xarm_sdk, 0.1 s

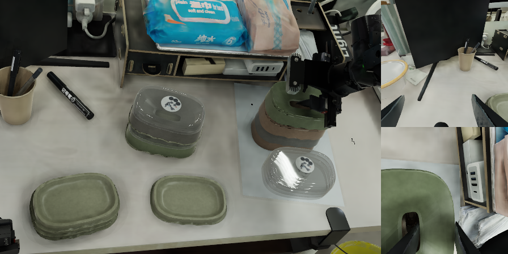R 485 -290 115, 46 23 -86, 89 -16 43, 41. L 244 328 142, 98 13 -13, 12 -99 -4, 88. Camera -105 192 772, 59 -27 -76, -17 -96 21
right.set_servo_cartesian([485.3, -290.2, 115.1, 153.4, -16.4, 87.7])
right.set_gripper_position(394)
left.set_servo_cartesian([243.7, 328.5, 142.4, -162.3, -82.4, -10.6])
left.set_gripper_position(850)

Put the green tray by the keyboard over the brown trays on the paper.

right.set_servo_cartesian([487.1, -290.4, 111.2, 153.2, -16.4, 87.8])
right.set_gripper_position(256)
left.set_servo_cartesian([243.7, 328.3, 142.6, -162.3, -82.4, -10.6])
